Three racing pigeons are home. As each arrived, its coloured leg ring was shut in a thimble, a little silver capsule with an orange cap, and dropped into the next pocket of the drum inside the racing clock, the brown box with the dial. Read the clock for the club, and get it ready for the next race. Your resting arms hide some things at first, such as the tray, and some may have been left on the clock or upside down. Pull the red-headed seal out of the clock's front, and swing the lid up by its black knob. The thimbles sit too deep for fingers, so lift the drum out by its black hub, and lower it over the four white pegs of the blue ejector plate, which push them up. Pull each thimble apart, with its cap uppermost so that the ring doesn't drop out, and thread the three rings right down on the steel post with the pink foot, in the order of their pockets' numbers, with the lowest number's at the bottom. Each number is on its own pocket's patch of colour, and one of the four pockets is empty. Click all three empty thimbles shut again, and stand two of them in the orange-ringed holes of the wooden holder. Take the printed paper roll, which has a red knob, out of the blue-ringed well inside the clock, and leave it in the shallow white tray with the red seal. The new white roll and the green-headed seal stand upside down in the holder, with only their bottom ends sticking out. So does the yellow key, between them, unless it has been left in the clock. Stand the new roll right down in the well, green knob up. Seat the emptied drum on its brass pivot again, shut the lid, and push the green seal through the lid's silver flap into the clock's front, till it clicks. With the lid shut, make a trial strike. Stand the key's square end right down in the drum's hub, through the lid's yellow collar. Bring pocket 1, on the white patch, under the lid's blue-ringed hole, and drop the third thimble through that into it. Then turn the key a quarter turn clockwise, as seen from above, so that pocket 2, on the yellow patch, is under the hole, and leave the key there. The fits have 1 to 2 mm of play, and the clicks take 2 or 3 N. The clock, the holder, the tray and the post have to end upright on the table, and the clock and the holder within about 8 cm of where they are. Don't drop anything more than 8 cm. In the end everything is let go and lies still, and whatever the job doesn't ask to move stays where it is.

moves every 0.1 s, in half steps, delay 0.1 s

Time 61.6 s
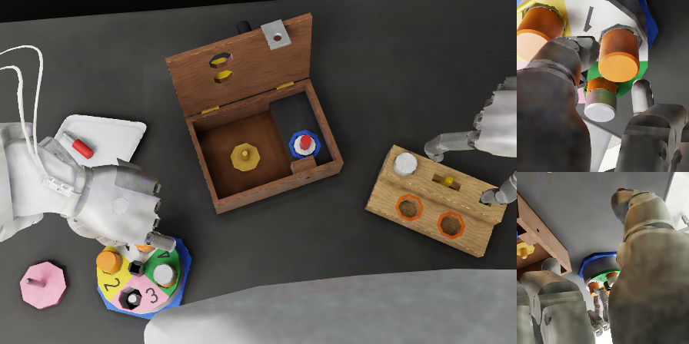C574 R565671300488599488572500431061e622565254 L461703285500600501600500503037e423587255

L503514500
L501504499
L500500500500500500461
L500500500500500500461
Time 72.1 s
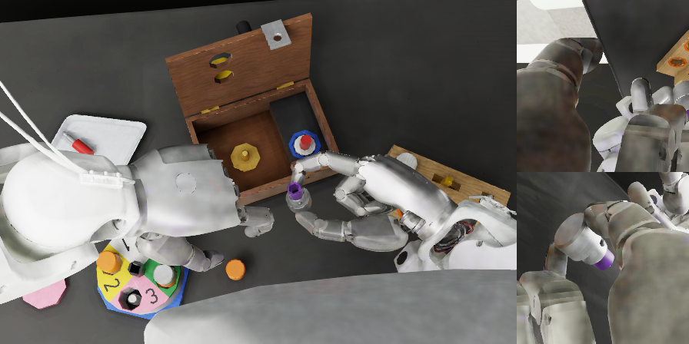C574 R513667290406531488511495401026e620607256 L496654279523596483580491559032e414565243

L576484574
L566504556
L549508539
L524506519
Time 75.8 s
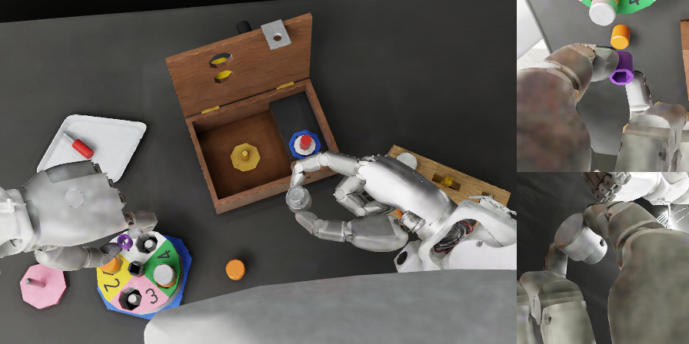C574 R513667290406531488511495401026e620607256 L455681278509599493569499572012e402572229

L389552472506488509490
L390552473504488510490
L391552472504488510490
L415544476504490507490
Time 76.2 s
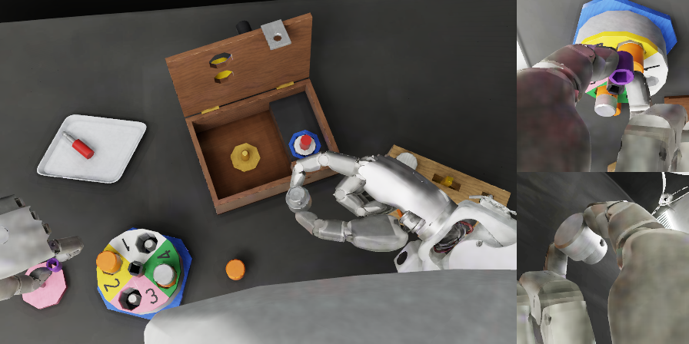C574 R513667290406531488511495401026e620607256 L431692272502600497563501578012e398577222

L438534482503492506490
L468534490
L492536494
L500522497
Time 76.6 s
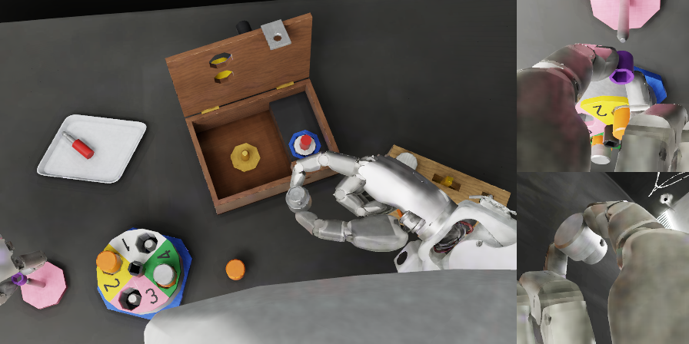C574 R513667290406531488511495401026e620607256 L422700270500600499560501580012e397580221

L501506499
hold
hold
L499504501501500499490
L497508503503500497490
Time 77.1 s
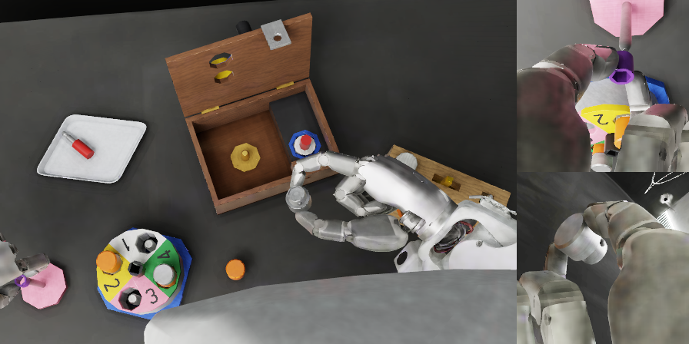C574 R513667290406531488511495401026e620607256 L422701270500600499560501580012e397582223

L499510501
L500508500
L500510500
L501512501
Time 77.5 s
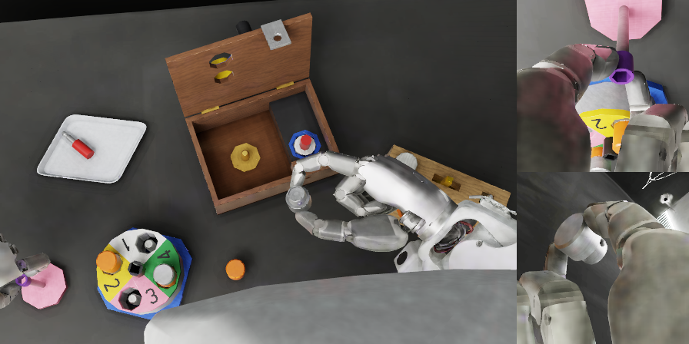C574 R513667290406531488511495401026e620607256 L422703270501600500560500580012e398584225

L501526499
L500540500
L501546499
L503546497
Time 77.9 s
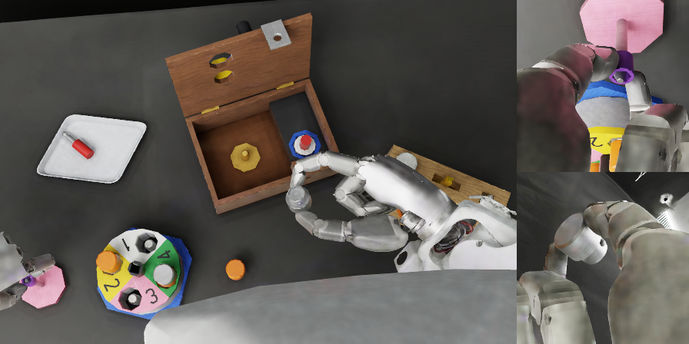C574 R513667290406531488511495401026e620607256 L422711270501600500560500580012e400589229

L503542497
L501540499e508538506
L501522499500500500518e501524496
L499506493500500500518
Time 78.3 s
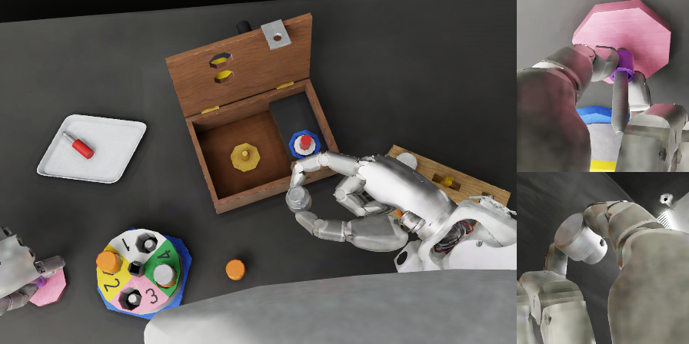C574 R513667290406531488511495401026e620607256 L422718270501600500560499580018e402595232

L499500499500500500513
hold
hold
hold
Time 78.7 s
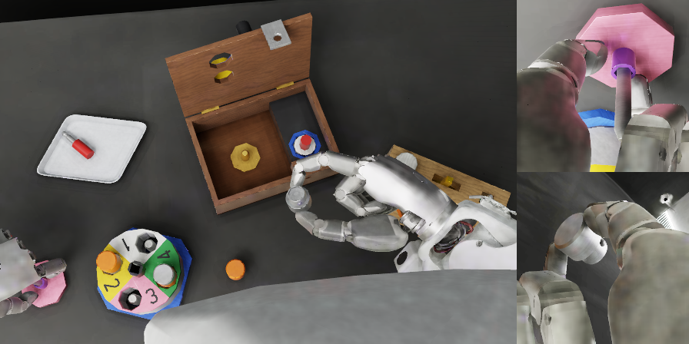C574 R513667290406531488511495401026e620607256 L422718270501600500560499580026e402594231

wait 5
L500486500
L500472500
L497448500
L499430501
L499430504
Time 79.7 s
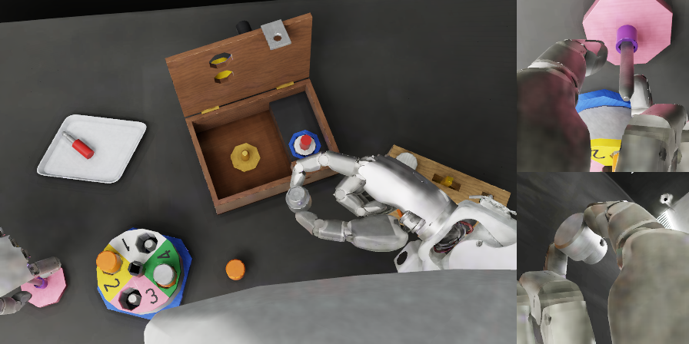C574 R513667290406531488511495401026e620607256 L422708270501600499560500580026e399588225

L500434503
L511436503
L523438506
L545454509501502501500
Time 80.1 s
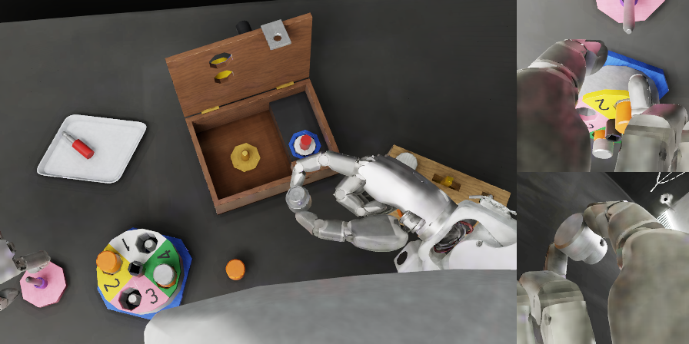C574 R513667290406531488511495401026e620607256 L427693270501600499560500580026e395581215

L568470509
L595486508500502500505e507496527
L614496511500502500505e516498560
L623502508500502500506
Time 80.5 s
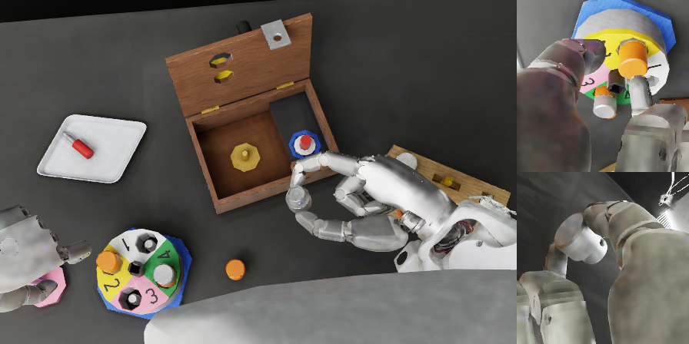C574 R513667290406531488511495401026e620607256 L449690273501600500561500580030e397580221

L624502507
L623502506500502500505
L623502506
L623514506499502501505
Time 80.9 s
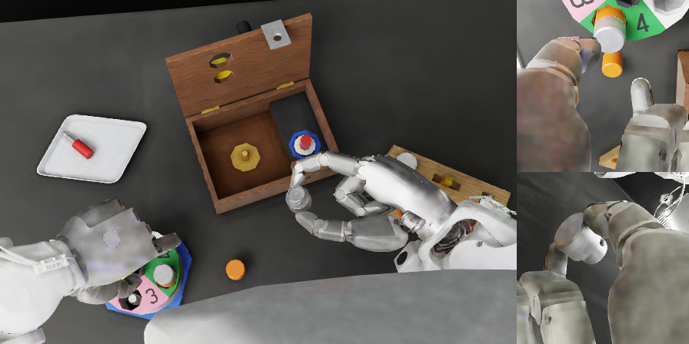C574 R513667290406531488511495401026e620607256 L475690275500600500561499579036e407583238

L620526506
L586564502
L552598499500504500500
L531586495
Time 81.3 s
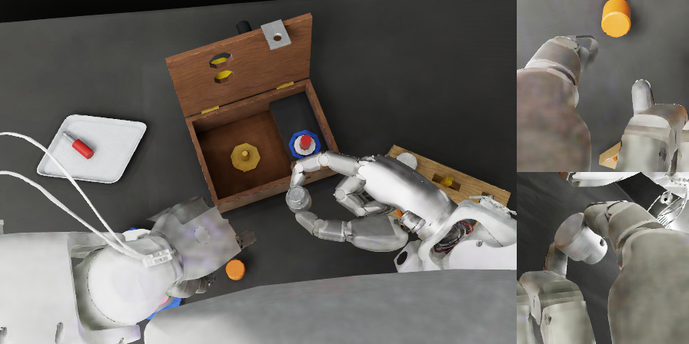C574 R513667290406531488511495401026e620607256 L491705276500600500562500579038e418593251

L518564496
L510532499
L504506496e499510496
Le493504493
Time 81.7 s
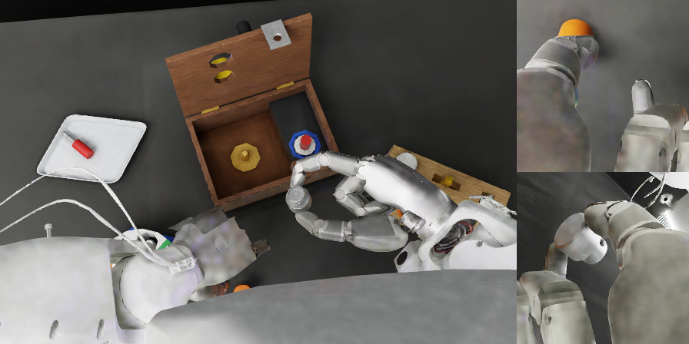C574 R513667290406531488511495401026e620607256 L493711276500600500562500578038e423600253

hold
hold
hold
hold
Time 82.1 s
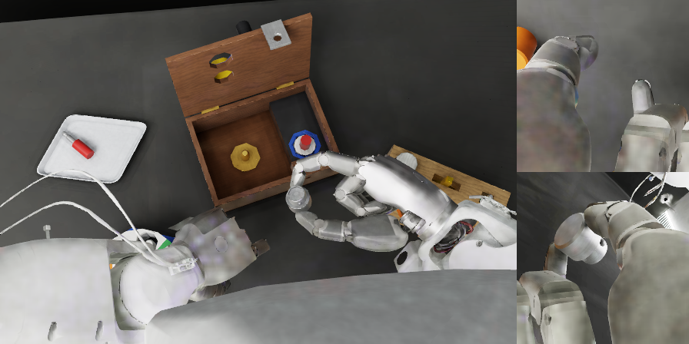C574 R513667290406531488511495401026e620607256 L493711276500600500562500578038e422600253

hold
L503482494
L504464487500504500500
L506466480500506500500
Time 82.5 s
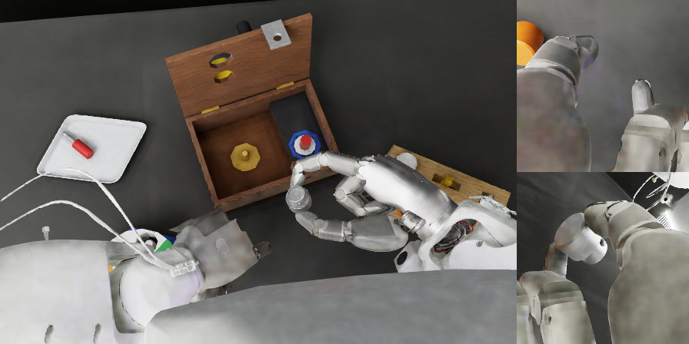C574 R513667290406531488511495401026e620607256 L494707274500600500563500577038e421598253

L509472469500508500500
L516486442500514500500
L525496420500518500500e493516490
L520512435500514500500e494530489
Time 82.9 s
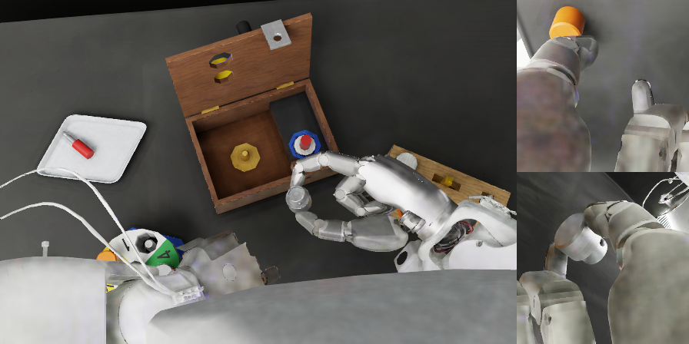C574 R513667290406531488511495401026e620607256 L498704260500600500572500569038e420598252

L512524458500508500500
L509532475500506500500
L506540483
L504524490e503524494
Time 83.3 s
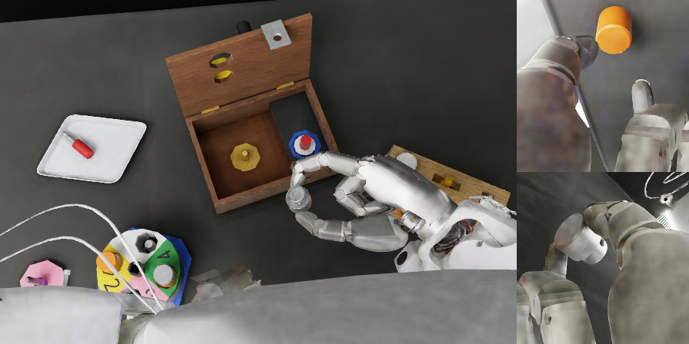C574 R513667290406531488511495401026e620607256 L499710255500600500574500567038e420602251

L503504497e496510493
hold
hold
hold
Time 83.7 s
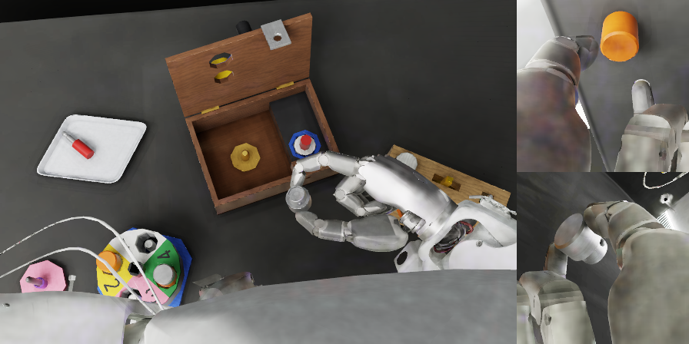C574 R513667290406531488511495401026e620607256 L500711255500600500574500567038e421605251

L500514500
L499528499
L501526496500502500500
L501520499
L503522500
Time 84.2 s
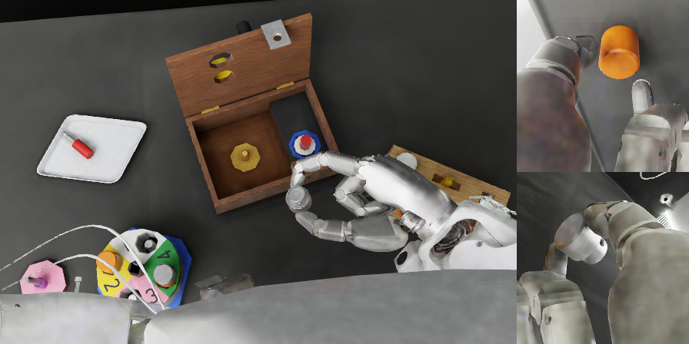C574 R513667290406531488511495401026e620607256 L499717255500600500575500566038e422609250

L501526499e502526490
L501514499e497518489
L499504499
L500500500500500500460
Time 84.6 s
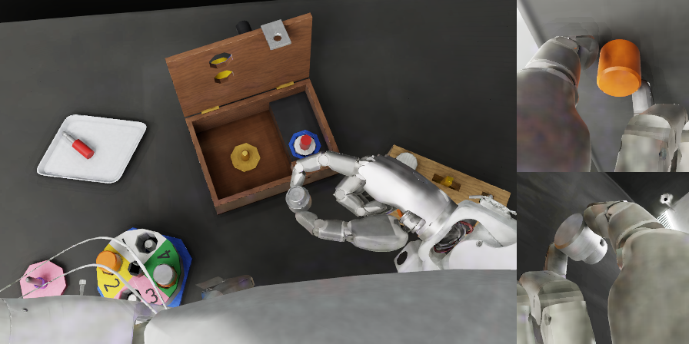C574 R513667290406531488511495401026e620607256 L499719255500600500575500566038e423611249

L500500500500500500460
L500500500500500500477
L500502500500500500477
L500502500500500500477
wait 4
L499474507499502496490
L498446516497504494490
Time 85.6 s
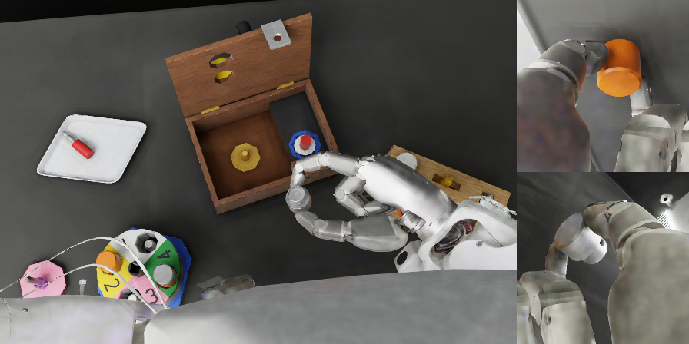C574 R513667290406531488511495401026e620607256 L499715256502600499576499565025e420607249

L495420530494504491490
L495402535493504490490
L494392540494504489490
L494388540493506487490
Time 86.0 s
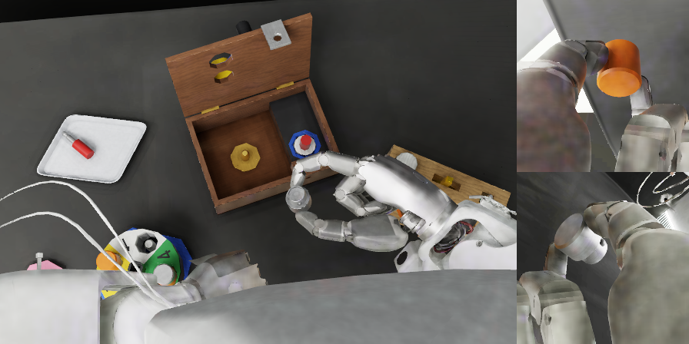C574 R513667290406531488511495401026e620607256 L499697261508599494578497562025e414596247

L494388540492506489490
L494390540492504489490
L494390540493504487490
L495388538493506487490
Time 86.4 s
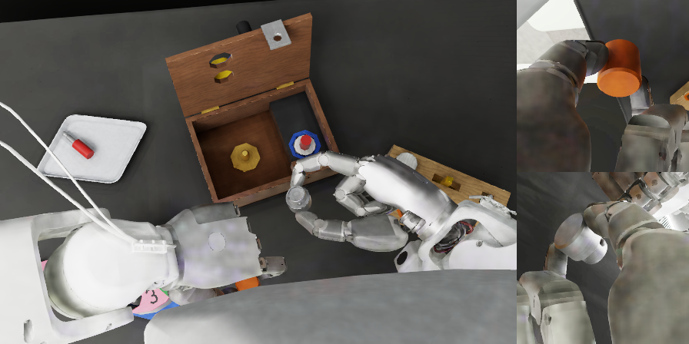C574 R513667290406531488511495401026e620607256 L498670270518597485581493559025e408582241

L505396548494506489490
L515404558493504490490
L539446571496502493490
L559486583
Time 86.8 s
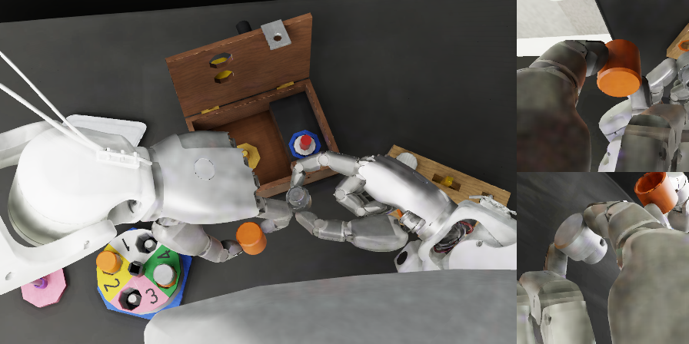C574 R513667290406531488511495401026e620607256 L503654285524595482581490557025e411577243

L553502560
L539506540
L520504520
L506500503
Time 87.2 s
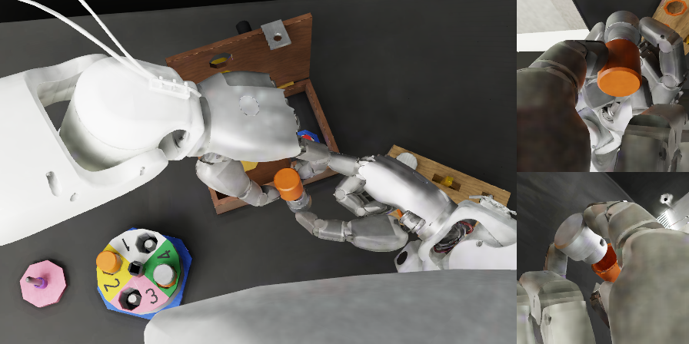C574 R513667290406531488511495401026e620607256 L510655293524595482582490557025e417577250

hold
hold
L503506497501500499490
L506512494504500496490
L501510496
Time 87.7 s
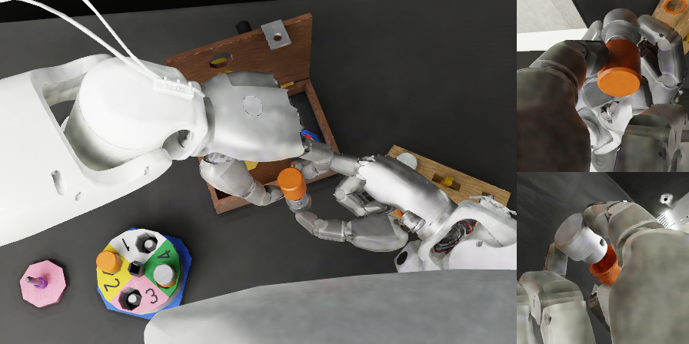C574 R513667290406531488511495401026e620607256 L510656292526595483582488557025e418578251

hold
L501504501
L503506500
L503508497
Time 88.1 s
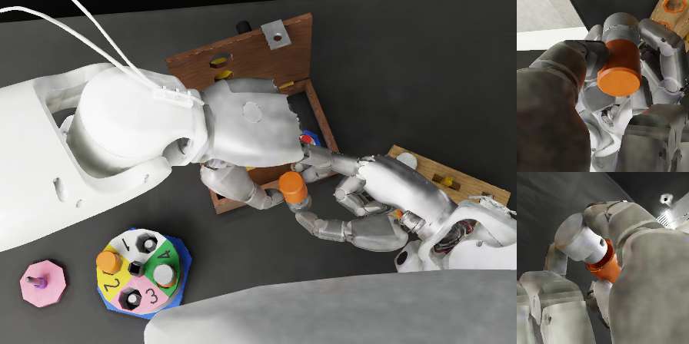C574 R513667290406531488511495401026e620607256 L511657292526595483581488557025e418579251

L503510497
L504512499
L503512500
L503512497
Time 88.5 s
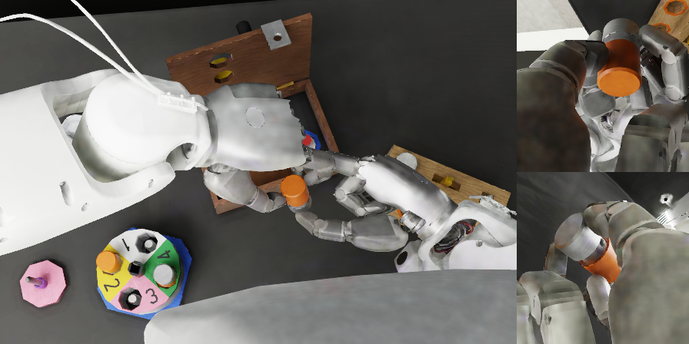C574 R514667290406531488511495401026e620607256 L511659291526595483581488557025e418580252

L503512497
L501506499
hold
hold
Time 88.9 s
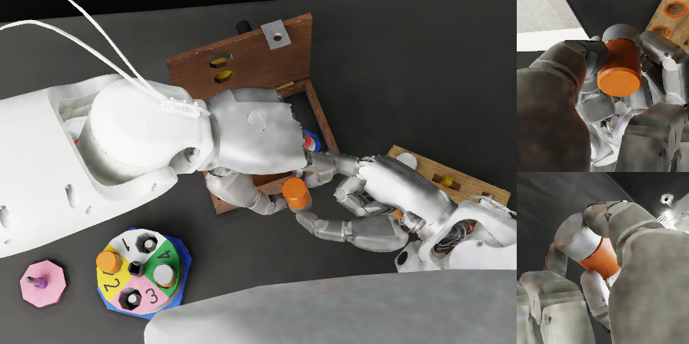C574 R514667290406531488511494401026e620607256 L511660291526595483581488557025e419580252

hold
R500500500500500500521
R500500500500500500521
R500500500500500500517
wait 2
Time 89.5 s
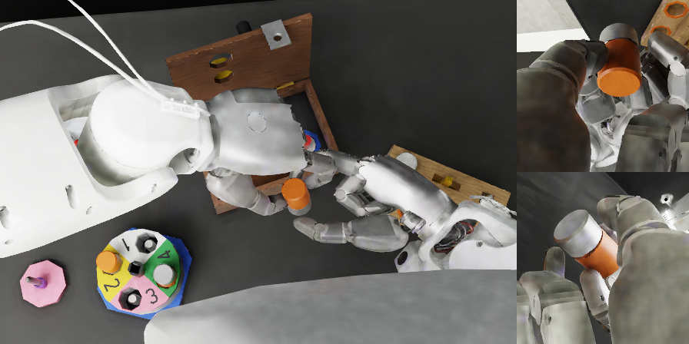C574 R514667290406531488511495401042e621607255 L511661291526595483581488557025e419581252

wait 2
R525492503
R548484506
R562486509
R569486511
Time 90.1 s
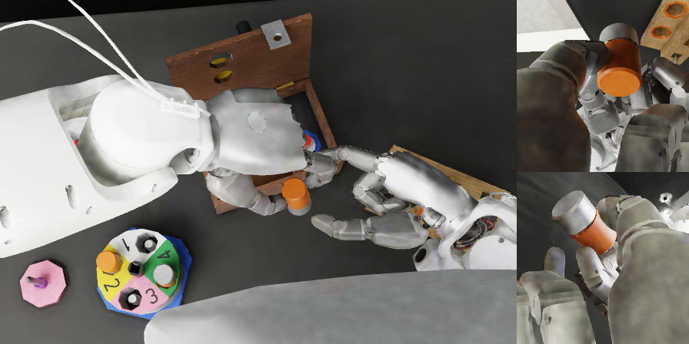C574 R522664291406531488511495401042e625604250 L511661291526595483581488557025e419580252

R585490515e542484445 L506512480506498509490
R597494517e540486441 L510524459511496517490
R586502511 L516544434517496526490
R565500512 L522562417519496531490
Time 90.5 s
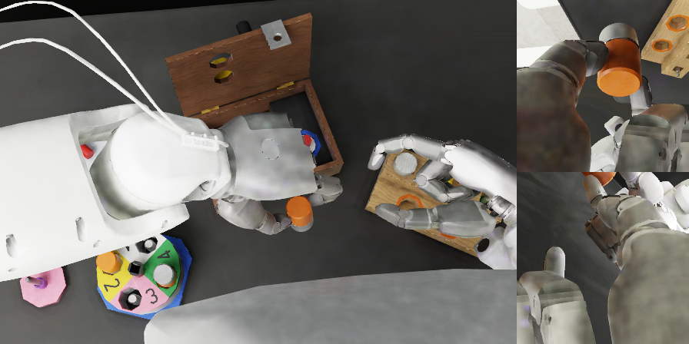C574 R542663294406531488511495401042e632600241 L514668280511599494581495559025e422582254

R534500506 L516586437515498524490
R507500501 L510608459510498516490
L507618473504500510490
Re503508489 L504620484
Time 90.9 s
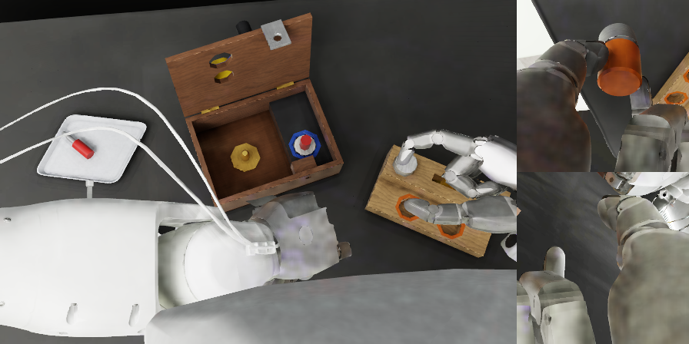C574 R544663294406531488511495401042e634599239 L516688273500600501581499559025e429589258

Re504510487 L503612489501500501490
R503506494 L503604489503500503490
L503574492
L504546493
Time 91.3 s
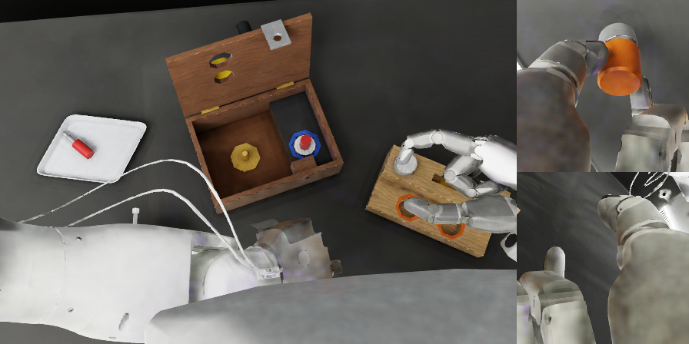C574 R544663294406531488511495401042e634600238 L516710271498600502581500559025e436603260

L503534497
L501530499
L500518500
L500504497
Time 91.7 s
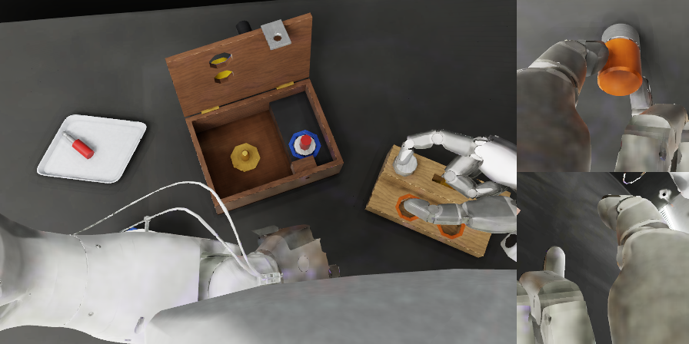C574 R544663294406531488511495401042e634600238 L517715271499600503581499559025e439607260

L497502497499500501515
L497504497499500501515
L497504497499500501513
hold
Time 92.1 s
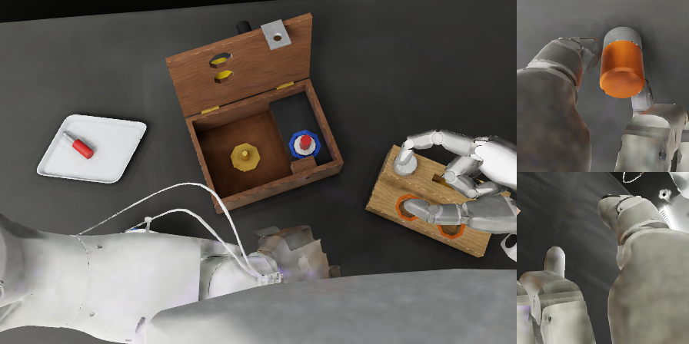C574 R544663294406531488511495401042e634600238 L517716271499600502581500559035e439608260

hold
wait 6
L500484500
L500470500
L499462504
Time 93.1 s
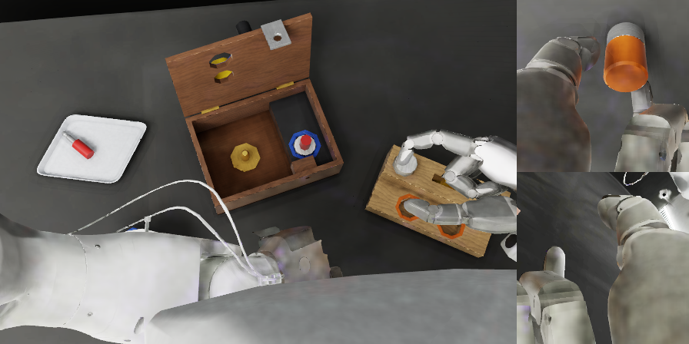C574 R544663294406531488511495401042e634600238 L517713270498600502581500559035e438605260

L497456503
L494454503
L493454504500496500500
L473432507500492500500
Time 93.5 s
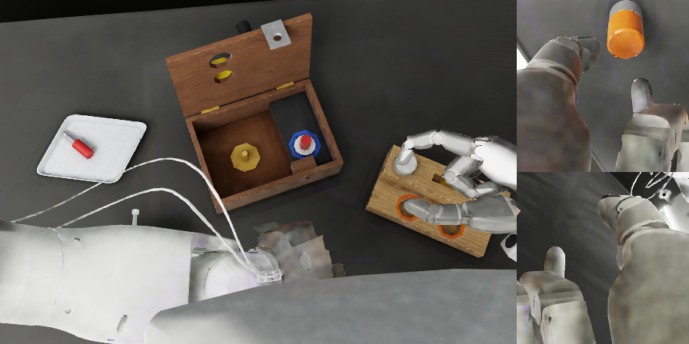C574 R544663294406531488511495401042e634600238 L515701270498600501580501560035e430596258

L452408508500490500500
L418440513501488499500
L392478516501488499500
L382492514500490500500
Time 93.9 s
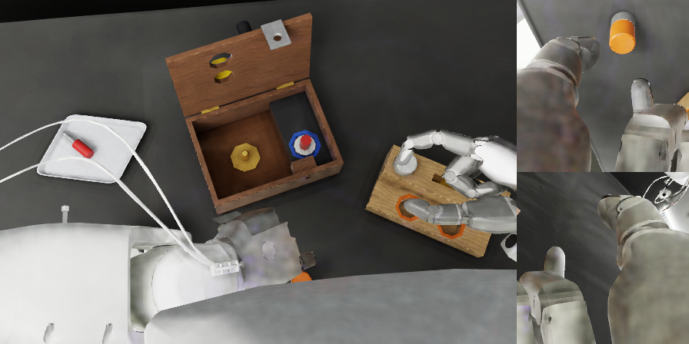C574 R544663294406531488511495401042e634600238 L500691272499600501575500566035e419588251

L380496514500490500500
L380498514501488499500
L378498516501488499500
L378498513500488500500
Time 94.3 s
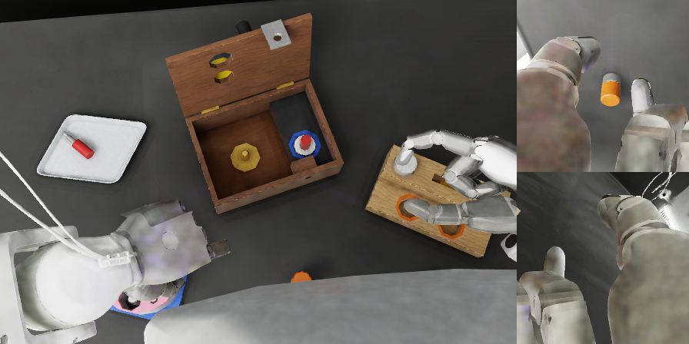C574 R544663294406531488511495401042e634600238 L473690275499600501570500571035e405583237

L378498513500488500500
L411504512500490497500
L442512506501492499500
L460524502500494500500
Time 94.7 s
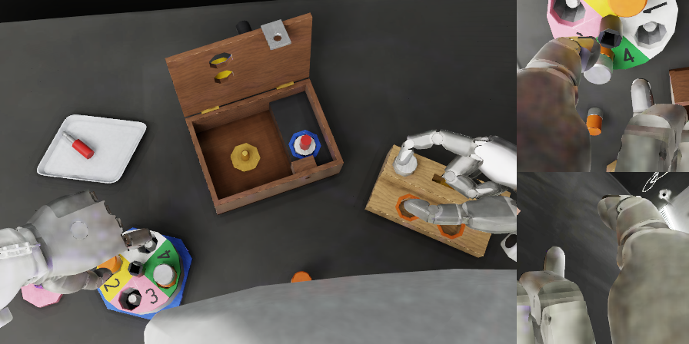C574 R544663294406531488511495401042e634600238 L453692277500600500565500576035e399582226

L472534503500494500500
L487520501
L497504500
hold
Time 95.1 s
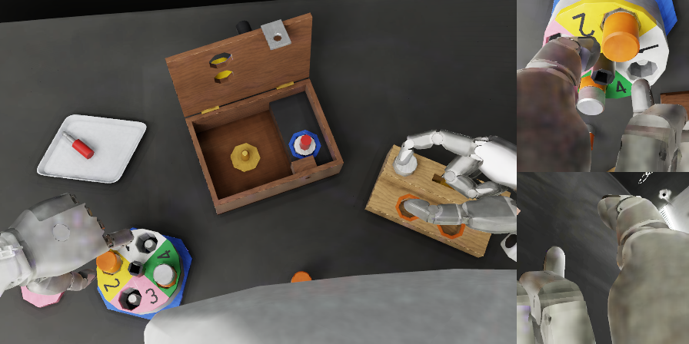C574 R544663294406531488511495401042e634600238 L449696277499600500563500578035e399584227

hold
L500514500
L500526500
L501526499
L500522500
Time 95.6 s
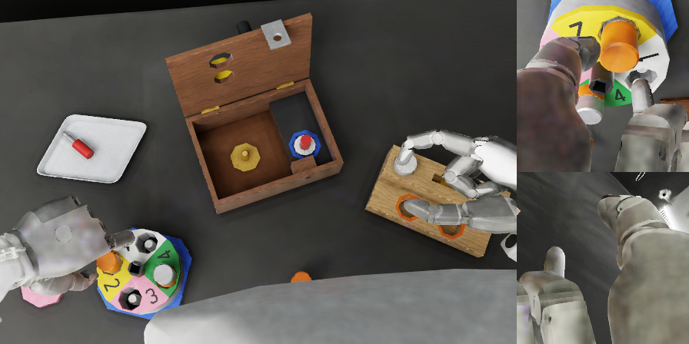C574 R544663294406531488511495401042e634600238 L449701277499600500563500578035e400586229

L500524500
L501526499
L501514499
hold
